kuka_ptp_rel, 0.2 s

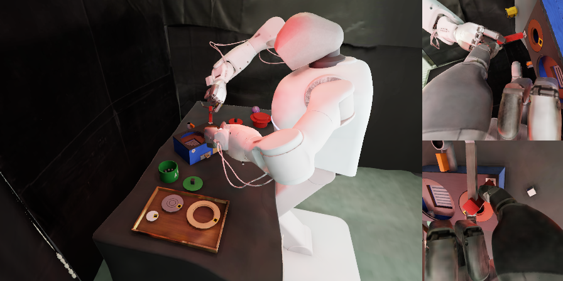R joints 126 -27 -62 82 -133 -47 22, 505 -124 173, 48 12 -87, 19 -98 -3, 15, tips -41 -82 195, -40 -105 195, -24 -78 95, -3 -79 90, 15 -86 80. L joints 79 -67 -12 116 -28 -17 -6, 404 75 204, -2 -95 -31, 82 16 -55, 33, tips -48 74 196, -47 116 196, -26 77 97, -6 78 92, 12 85 81. Camera 159 968 784, 24 -78 -58, -95 -30 0

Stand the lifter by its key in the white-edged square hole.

R: PTP_REL {A1 -0.33, A2 0.03, A3 0.00, A4 -0.08, A5 -0.38, A6 0.01, A7 -0.39}
R: GRIP(0.0)
L: GRIP(35.8)
